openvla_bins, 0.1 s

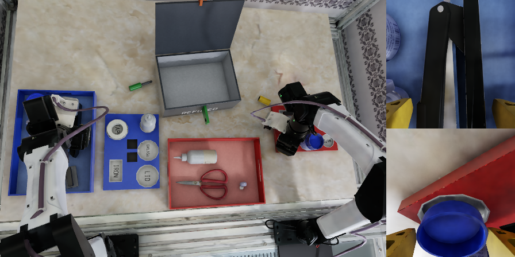R 315 39 911, 10 38 92, 51 -81 28, 60. L -353 8 786, -23 -12 96, 96 12 25, 68. Camera 860, 19 -21 -96

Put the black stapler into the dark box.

128 128 128 128 128 128 53 128 128 128 128 128 128 183
